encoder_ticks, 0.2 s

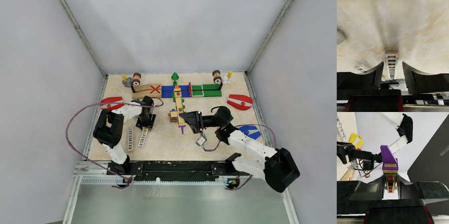R joints 33 61 29 38 -64 -102, 191 -22 307, -13 99 7, -28 -10 96, 31. L joints -22 101 61 -47 0 -11, 251 198 20, 4 -3 -100, -19 -98 2, 58. Camera -156 12 972, 49 4 -87, 1 -100 -4
2424,2741,2378,2485,1318,884,31,1793,3198,2737,1512,2052,1918,58

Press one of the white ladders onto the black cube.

2424,2741,2378,2485,1318,884,0,1792,3206,2737,1491,2045,1922,57
